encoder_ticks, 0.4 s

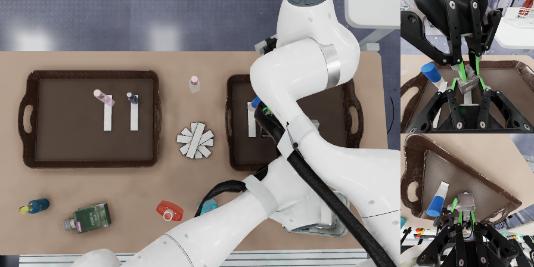R joints 17 44 1 -60 -7 82 -12, 630 -242 92, -30 -16 -94, 50 -87 -1, 25. L joints -49 61 -12 -58 90 126 -108, 626 -242 41, 91 2 -42, 2 -100 -1, 62. Camera 465 13 854, 10 -3 -99, 0 -100 3
2239,2553,2061,1367,1971,2985,1915,25,1494,2744,1909,1387,3077,3486,816,62

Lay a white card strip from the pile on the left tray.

2239,2555,2061,1373,1971,2981,1915,31,1493,2742,1909,1384,3077,3485,815,75
